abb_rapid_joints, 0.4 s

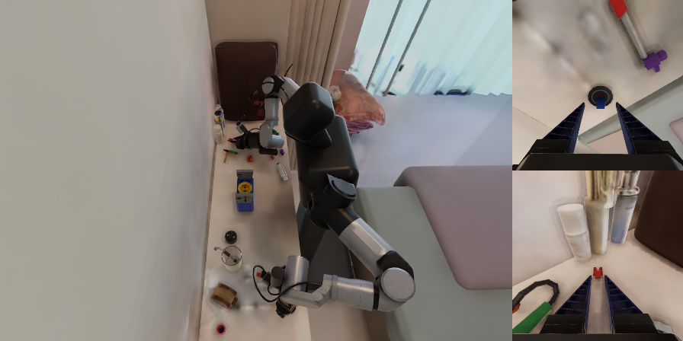R joints -64 -77 108 -133 7 95 49, 372 -402 17, 76 -49 -42, -54 -84 0, 27. L joints 59 69 50 -137 81 82 115, 112 445 36, 0 0 -100, -62 -78 0, 63. Camera 231 654 1118, 1 -61 -79, -100 -1 0
T_ROB_R: MoveAbsJ [-64.1,-76.9,107.6,-132.7,7.3,95.2,48.6], vmax, fine, tool0;
T_ROB_R: g_MoveTo 26.8;
T_ROB_L: MoveAbsJ [59.4,68.9,49.8,-137.1,81.3,81.6,114.7], vmax, fine, tool0;
T_ROB_L: g_MoveTo 63.2;

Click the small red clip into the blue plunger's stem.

T_ROB_R: MoveAbsJ [-58.3,-77.7,100.6,-130.9,8.5,93.1,45.2], vmax, fine, tool0;
T_ROB_R: g_MoveTo 22.0;
T_ROB_L: MoveAbsJ [59.6,66.8,57.8,-137.8,86.6,87.2,87.1], vmax, fine, tool0;
T_ROB_L: g_MoveTo 62.8;
